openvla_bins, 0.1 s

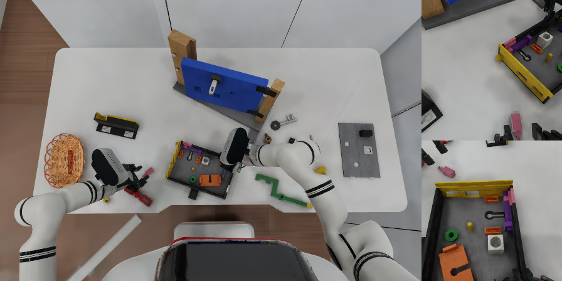R 40 53 863, -48 7 87, 33 -91 25, 8. L -217 104 821, 38 -10 92, 62 77 -17, 32. Camera 872, 1 -25 -97

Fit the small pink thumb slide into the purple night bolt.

128 128 128 128 128 128 0 132 125 132 128 128 128 134
